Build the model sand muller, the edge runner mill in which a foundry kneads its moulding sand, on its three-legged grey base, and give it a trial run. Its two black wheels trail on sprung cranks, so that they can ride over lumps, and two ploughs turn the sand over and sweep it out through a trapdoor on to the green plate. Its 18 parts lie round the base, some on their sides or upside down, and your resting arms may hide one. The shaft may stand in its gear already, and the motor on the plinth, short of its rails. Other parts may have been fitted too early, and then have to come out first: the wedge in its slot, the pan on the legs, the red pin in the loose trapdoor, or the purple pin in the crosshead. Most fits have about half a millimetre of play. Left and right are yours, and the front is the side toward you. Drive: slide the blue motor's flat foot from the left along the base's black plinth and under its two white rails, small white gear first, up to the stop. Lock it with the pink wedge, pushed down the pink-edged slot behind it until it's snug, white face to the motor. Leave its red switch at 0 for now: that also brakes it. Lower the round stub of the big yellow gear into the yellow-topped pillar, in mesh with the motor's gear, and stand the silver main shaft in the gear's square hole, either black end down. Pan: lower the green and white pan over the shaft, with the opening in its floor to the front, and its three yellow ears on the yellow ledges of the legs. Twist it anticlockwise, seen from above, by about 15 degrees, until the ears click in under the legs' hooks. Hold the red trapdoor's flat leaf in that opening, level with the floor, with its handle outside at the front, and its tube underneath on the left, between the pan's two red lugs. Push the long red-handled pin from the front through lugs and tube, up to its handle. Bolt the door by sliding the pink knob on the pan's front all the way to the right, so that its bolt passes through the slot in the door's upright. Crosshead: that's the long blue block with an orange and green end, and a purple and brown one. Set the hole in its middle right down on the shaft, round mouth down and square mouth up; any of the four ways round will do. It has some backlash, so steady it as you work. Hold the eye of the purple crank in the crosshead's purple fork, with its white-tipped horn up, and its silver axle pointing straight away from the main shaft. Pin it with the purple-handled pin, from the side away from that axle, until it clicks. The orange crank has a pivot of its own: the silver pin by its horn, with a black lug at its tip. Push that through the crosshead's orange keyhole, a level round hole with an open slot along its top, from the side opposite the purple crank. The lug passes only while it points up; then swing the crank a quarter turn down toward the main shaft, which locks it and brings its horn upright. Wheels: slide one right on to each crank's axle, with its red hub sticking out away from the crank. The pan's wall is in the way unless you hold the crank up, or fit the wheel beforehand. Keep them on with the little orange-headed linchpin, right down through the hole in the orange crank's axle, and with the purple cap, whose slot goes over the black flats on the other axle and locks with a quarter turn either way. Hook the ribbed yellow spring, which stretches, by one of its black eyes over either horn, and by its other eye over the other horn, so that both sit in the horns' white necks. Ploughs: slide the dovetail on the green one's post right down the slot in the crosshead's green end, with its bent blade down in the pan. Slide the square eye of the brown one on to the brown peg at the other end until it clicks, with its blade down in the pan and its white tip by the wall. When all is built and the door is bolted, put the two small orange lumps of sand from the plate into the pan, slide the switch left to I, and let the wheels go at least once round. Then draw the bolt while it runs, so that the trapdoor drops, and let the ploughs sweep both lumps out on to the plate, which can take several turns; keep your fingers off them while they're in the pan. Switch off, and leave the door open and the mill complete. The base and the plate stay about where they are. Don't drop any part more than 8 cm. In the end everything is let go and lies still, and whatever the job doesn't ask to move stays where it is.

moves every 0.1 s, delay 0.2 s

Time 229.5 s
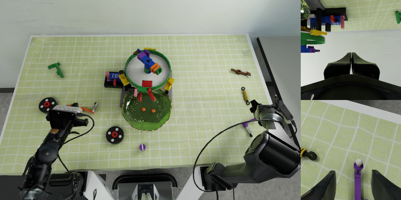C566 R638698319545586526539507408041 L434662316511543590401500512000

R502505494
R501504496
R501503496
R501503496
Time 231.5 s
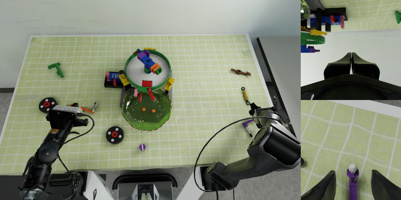C566 R641706319544586524536507407041 L434662316511543590401500512000

R506505504
R505501504
R504498504
R503497504
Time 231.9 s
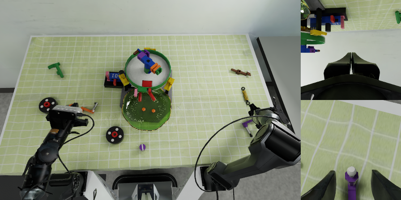C566 R642709319544587524536507407041 L434662316511543590401500512000

R503496503
R503496503
R503496503
R503497503
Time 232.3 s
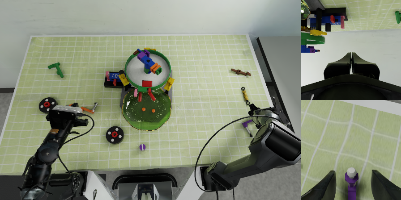C566 R642709319544586524536507407041 L434662316511543590401500512000

R502498502
R501499501
hold
R500500500501500500460
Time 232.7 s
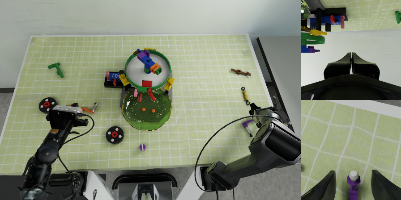C566 R643708320545586525536508407041 L434662316511543590401500512000

R500500500501500500460
R500500500500500500474
R499500499500500500486
R499500499500500500486
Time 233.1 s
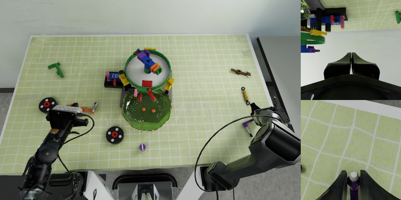C566 R643708320545586525536508407015 L434662316511543590401500512000

R499501499500501500486
hold
hold
hold
hold
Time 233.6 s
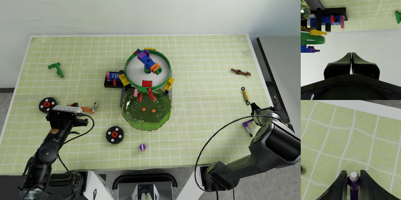C566 R643708320545585525535509407015 L434662316511543590401500512000

hold
R499493499 L512507501494503497500
R500485499 L525515502488507493500
R501478500 L533520501483509491500
R503473501501501499490 L536524499480510491500
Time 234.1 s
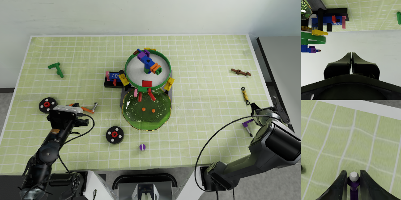C566 R643708320545586525536509407015 L436662316513544589401502514000

R504478503 L536526496478510492540
R504486503 L535527494478509493540
R503491503 L533528492477507495540
R503492503 L530529490476506497540
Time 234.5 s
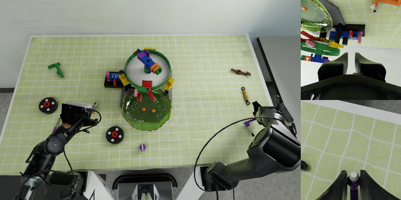C566 R642702319545586524535508407015 L447670315527559576404515523022

R503493503 L527530488476505499540
R503493503 L525531486475504500540
R503494503 L522531484475502502523
R502496502 L519529483476501504508
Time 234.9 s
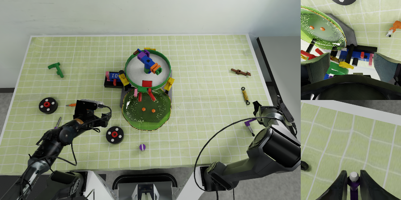C566 R643702319545586524535508407015 L457679312535575556406526524086

R501498501 L512520488483501503500
L508519489485500504500
L508518489486500505500
L508518489486499506500
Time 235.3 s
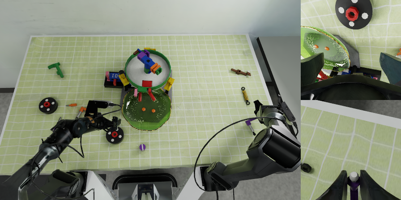C566 R643701320545585525535509407015 L463688308534587537406529518101

L504514491490500505500
L503511493491500505500
L502510494492500505500
L502510494492499505500
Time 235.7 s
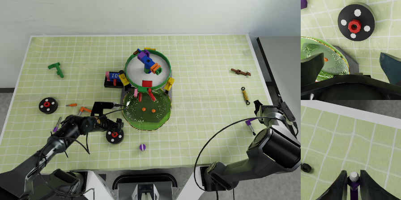C566 R643701320545585525535509407015 L465693305529592526405526515101

L501510494493499505500
L501510494493499505500
L501510494493499505500
L501509494494499504500
